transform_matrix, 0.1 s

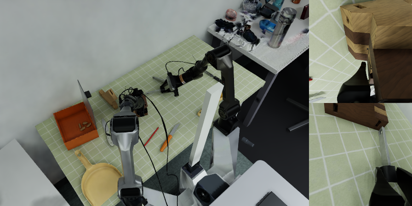R 381 -206 29, 50 58 -64, 86 -35 36, 28. L 344 -31 92, 32 -59 -74, 76 -31 57, 71. Camera -321 443 1147, 47 -39 -79, -64 -77 0
right matrix: 0.021 0.864 0.503 0.381 0.736 -0.354 0.577 -0.206 0.677 0.358 -0.643 0.029; gripper: 0.028
left matrix: 0.569 0.759 0.317 0.344 0.745 -0.312 -0.590 -0.031 -0.349 0.571 -0.743 0.092; gripper: 0.071

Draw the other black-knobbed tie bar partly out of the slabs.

right matrix: 0.074 0.840 0.538 0.382 0.734 -0.411 0.540 -0.225 0.675 0.355 -0.647 0.055; gripper: 0.016
left matrix: 0.569 0.759 0.317 0.345 0.745 -0.311 -0.590 -0.031 -0.349 0.572 -0.742 0.093; gripper: 0.087
